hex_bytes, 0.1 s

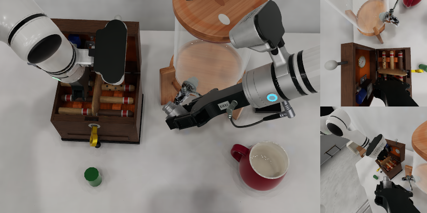R 34 554 254, -72 69 3, 48 47 74, 34. L -151 650 373, 2 95 31, -5 31 -95, 13. Camera 768, 0 90 44, 100 0 0

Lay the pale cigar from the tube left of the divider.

800800800800800800AEA8007FE82D800800800DD9
